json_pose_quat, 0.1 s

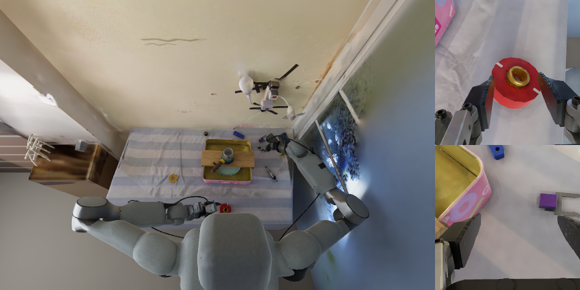R 614 -241 88, 46 36 -81, 59 -80 -2, 78. L 223 20 75, 18 -68 -71, -97 -26 0, 43. Camera 36 25 1293, 43 1 -90, 0 -100 -1
{"right": {"position": [0.614, -0.241, 0.088], "rotation": [0.107, -0.905, -0.294, -0.288], "gripper": 0.078}, "left": {"position": [0.223, 0.020, 0.075], "rotation": [0.232, 0.734, -0.562, 0.302], "gripper": 0.043}}

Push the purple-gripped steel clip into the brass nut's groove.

{"right": {"position": [0.650, -0.264, 0.065], "rotation": [0.081, -0.922, -0.267, -0.269], "gripper": 0.079}, "left": {"gripper": 0.042}}
